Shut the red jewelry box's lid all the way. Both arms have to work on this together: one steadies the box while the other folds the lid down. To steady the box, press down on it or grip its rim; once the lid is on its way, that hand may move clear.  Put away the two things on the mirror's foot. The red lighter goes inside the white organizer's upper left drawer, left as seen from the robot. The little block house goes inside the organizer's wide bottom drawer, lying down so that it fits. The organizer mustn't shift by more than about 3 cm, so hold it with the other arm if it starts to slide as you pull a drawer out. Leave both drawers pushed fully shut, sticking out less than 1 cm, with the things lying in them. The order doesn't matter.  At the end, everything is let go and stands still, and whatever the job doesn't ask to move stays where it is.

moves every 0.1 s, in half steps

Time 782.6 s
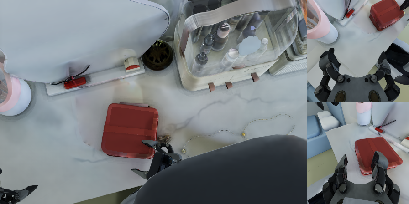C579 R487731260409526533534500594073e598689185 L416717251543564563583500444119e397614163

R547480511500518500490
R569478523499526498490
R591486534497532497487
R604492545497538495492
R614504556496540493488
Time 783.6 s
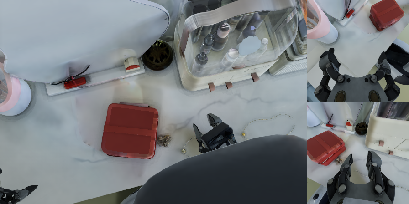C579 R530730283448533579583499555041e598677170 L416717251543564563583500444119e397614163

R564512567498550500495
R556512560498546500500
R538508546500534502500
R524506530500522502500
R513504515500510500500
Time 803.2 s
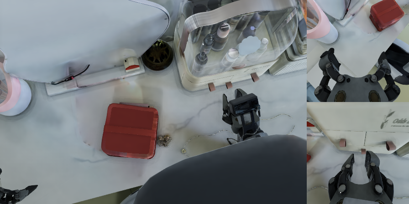C579 R554742304471535589595500530032e632678217 L416717251543564563583500444119e397614163

R519540515500520502500
R509520531502512500495e467530484
R499510537e473524494
R497506528
R497502520
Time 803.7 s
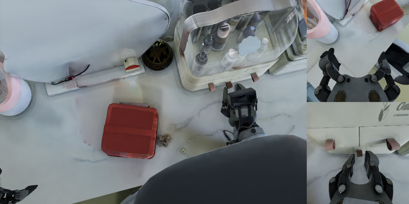C579 R555746310478534591597500524028e626684214 L416717251543564563583500444119e397614163

R498500508500500500472
R500502502500500500472
R500502500500500500484
R500502500500500500484
R500502500498500500484
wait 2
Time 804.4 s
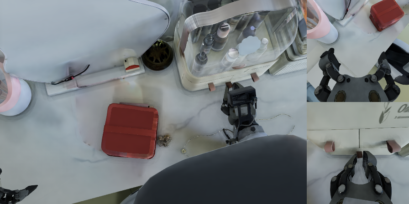C579 R555745311478534591597500524016e626684215 L416717251543564563583500444119e397614163

hold
hold
R502502490
R505502481
R510502457
R514504440
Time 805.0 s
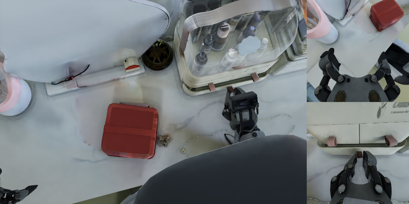C579 R556745306478534591597500524016e627682212 L416717251543564563583500444119e397614163

R518504424e513478447
R519504418e510476441
R521506421
R520506427
R514506448
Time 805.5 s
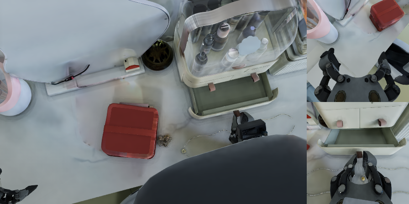C579 R560745290477534591597501524016e630677201 L416717251543564563583500444119e397614163

R511506463
R507504481498502500518
R504504491498502500518e497498487
R503504497500500500516
hold
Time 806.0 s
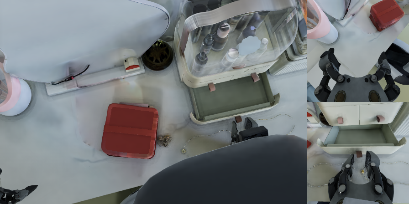C579 R561746285478534591597501524033e630675198 L416717251543564563583500444119e397614163

hold
hold
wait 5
R499486498500494500500
R497474495502488500500
R490446491504474501505
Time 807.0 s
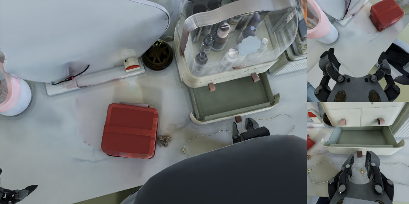C579 R561743284472533590596501529034e633672200 L416717251543564563583500444119e397614163

R482428488506464501505
R452430495500462498511
R426442501493466494508
R392452515489474493513e493522537
R371464525486480490509e464564529
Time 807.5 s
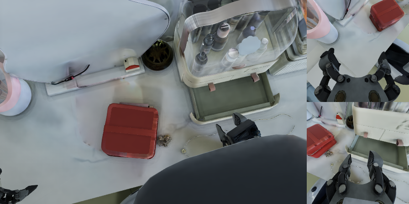C579 R544731284451542576584499555051e639668211 L416717251543564563583500444119e397614163

R360466535485486492507
R357466540487490495500
R359472549492500500500
R359476557497508503500
R362490560501516504500e337594519
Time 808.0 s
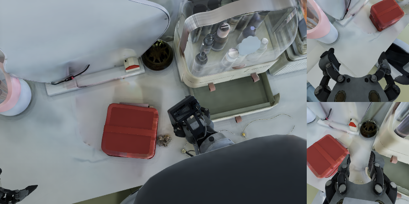C579 R512728295453551572583499555055e615691220 L416717251543564563583500444119e397614163

R363492564505522505500e321576509
R380510562501526506500
R394518563501526506500
R427530563503524505500
R449536558503524503500e383500489
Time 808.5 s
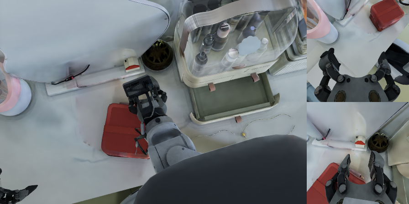C579 R489731309467547582593500538055e581701223 L416717251543564563583500444119e397614163

R475534543500518500500e412496479
R484528525497512503500
R495514513500506502500
R499506504
hold
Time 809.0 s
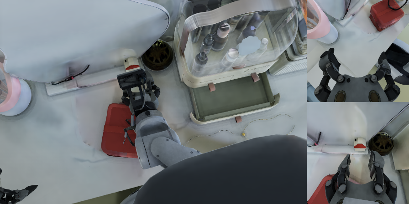C579 R486737316474547585596501529055e568700221 L416717251543564563583500444119e397614163

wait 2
R498502510
R495506519
R492514533500502500500
R488518540e462492514
R489518538e464492514
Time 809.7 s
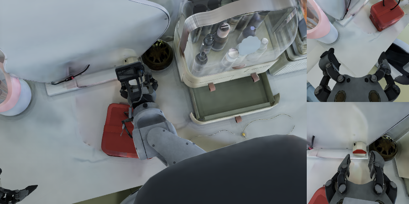C579 R485739321475546585596500528055e565699223 L416717251543564563583500444119e397614163

R490518533
R492514525
R494508517
R496502507500500500460
R499500504498500500460
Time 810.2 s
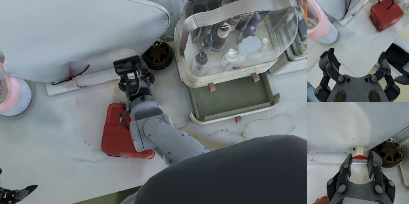C579 R483742327476547585596500528044e561698226 L416717251543564563583500444119e397614163

R500500502498500500460
R500500500500500500460
R500500500500500500460
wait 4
R501494494
R502486490
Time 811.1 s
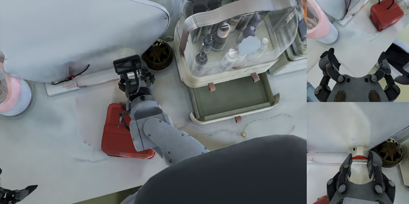C579 R483742326476548585596500527044e562698226 L416717251543564563583500444119e397614163

R508470467499496496490
R513458446497492493490
R519446422496488489490
R526444408495484485490
R546450412493476478490e574508458
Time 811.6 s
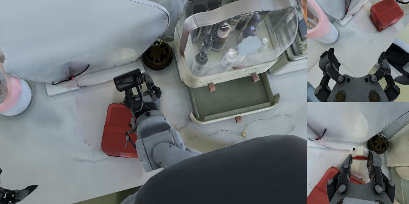C579 R488731310473554580592491537044e573700220 L416717251543564563583500444119e397614163

R566462421492472473490e582504466
R597476439489470467490
R611486448486464462490
R620488461487462458490
R623486466489462458490
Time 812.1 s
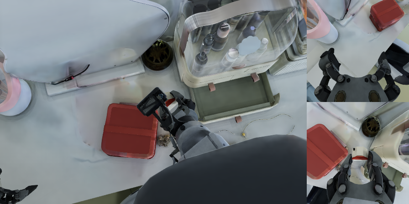C579 R512726294471573562569471566044e596699219 L416717251543564563583500444119e397614163

R618490481489464458490e583476507
R612494496487464458490e563476513
R602498512487464460490
R598498528489464460490
R598498536489466458490
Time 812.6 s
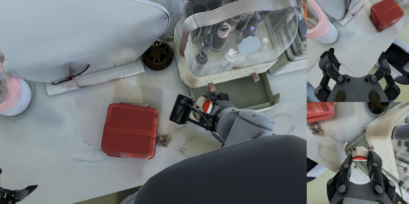C579 R536727293481589541530465589044e613691229 L416717251543564563583500444119e397614163

R598498538489464458490
R616502550496462450490
R598508544492464455490e550390594
R567526537491468461490
R547542536492474465490
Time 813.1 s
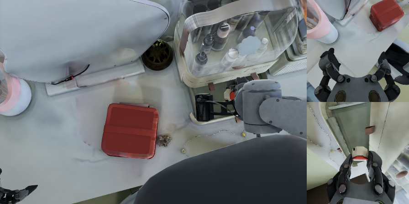C579 R556731301504596529488471595044e628668256 L416717251543564563583500444119e397614163

R516556520493480476490
R501560515495486485490
R495556503496492493490e479504520
R498550501e488496518
R501532504
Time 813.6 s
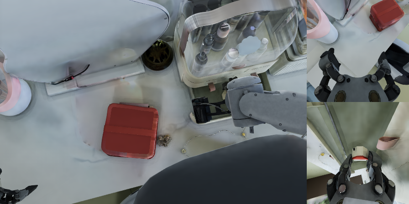C579 R557744303510596527477476594044e624668261 L416717251543564563583500444119e397614163

R502522500
R499510498500500500514
R500506498500500500510
R500504498500500500508
R501504496
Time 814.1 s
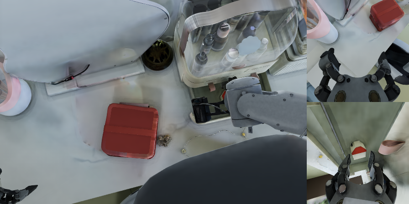C579 R557745304511596528477475594053e623668261 L416717251543564563583500444119e397614163

R501504496
R500502498
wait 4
R499484498498498508500
R499468498498496516500
R506438493501492529484
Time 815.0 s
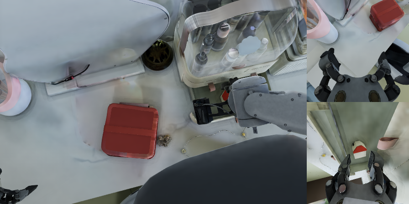C579 R556742302501597526477475594050e628664259 L416717251543564563583500444119e397614163

R510422486501490539484
R525446446510490535461
R537476412520492527470
R539516380516492520473
R539536378515494514489
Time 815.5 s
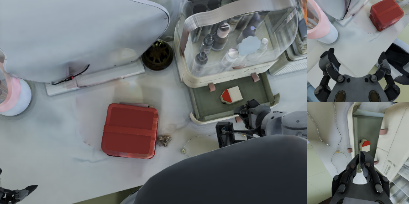C579 R559734287471587539480454587001e645646245 L416717251543564563583500444119e397614163

R529566412507496506500
R517586446
R500572508
R487552538
R478522577
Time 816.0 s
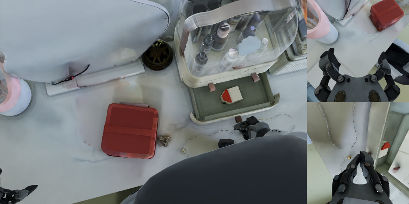C579 R561750283470587538479455587000e644650244 L416717251543564563583500444119e397614163

R474504599
R473494607505500503500e478542513
R474492601505502503500e477542511
R480496573
R484496558
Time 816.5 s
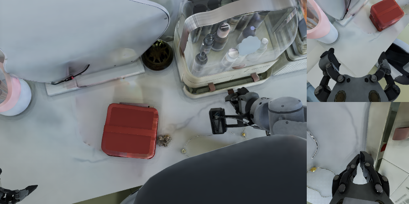C579 R556751303469587539479454586000e639659248 L416717251543564563583500444119e397614163

R488496540
R493494529
R496496516
R498496510
R499496506
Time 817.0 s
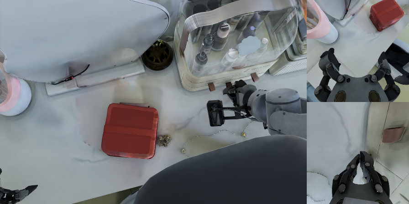C579 R555750308469586540480453586000e637661249 L416717251543564563583500444119e397614163

R499496504
R499496504
R499498504
R500498502
hold
R501494494500500500522
R504488484500500500522
R512472468501502504540
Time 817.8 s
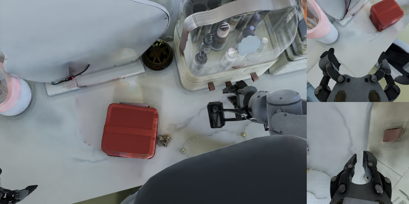C579 R555748305468586540480453586023e639658248 L416717251543564563583500444119e397614163

R520460460500504508540
R532446450497510520540
R542436444495516528540
R551436450495518530540
R549440458493520529540
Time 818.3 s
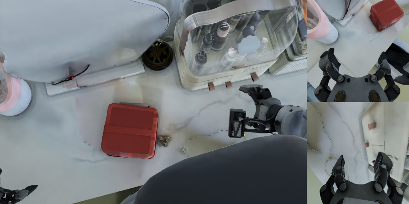C579 R560734296454578543500452588089e648639241 L416717251543564563583500444119e397614163

R542462469493514519531
R530478476495508511517
R516492485499504506506
R509500490
R502504492
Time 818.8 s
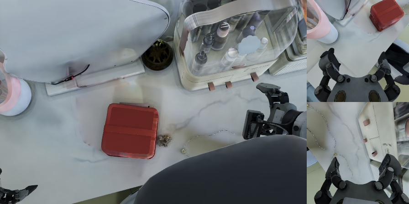C579 R566728293449573545512454588120e649627238 L416717251543564563583500444119e397614163

R501504494
R501504494
R501504494
R501502496
hold
hold
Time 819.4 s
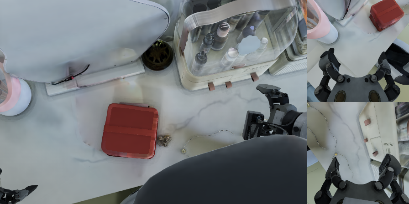C579 R566728292449574545512455588120e649626238 L416717251543564563583500444119e397614163

hold
hold
hold
hold
hold
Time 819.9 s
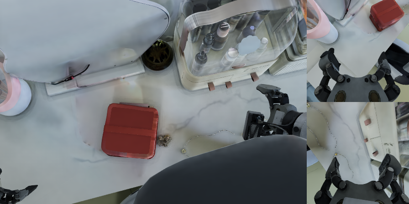C579 R566728292449574544512455588120e649626238 L416717251543564563583500444119e397614163

hold
hold
hold
hold
hold
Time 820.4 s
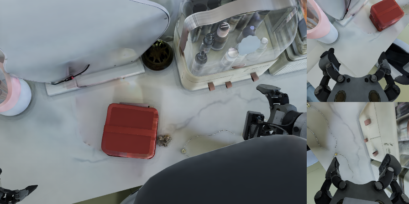C579 R566728292449574544512455588120e649626238 L416717251543564563583500444119e397614163

done
